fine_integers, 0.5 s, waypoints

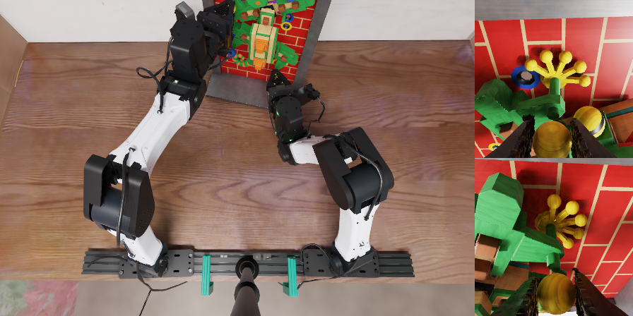R 512 -86 146, 99 10 -9, -8 -9 -99, 23. L 546 43 356, 91 -42 -1, -1 -4 100, 23. Camera 0 21 873, 34 1 -94, 0 -100 -1
51240,-8577,14609,-13811,11518,-11583,2339,54617,4272,35620,14086,8640,9121,2302

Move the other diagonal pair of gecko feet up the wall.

49588,-7824,14238,-14042,11331,-11394,1204,53168,4607,36094,13985,8615,9130,1242
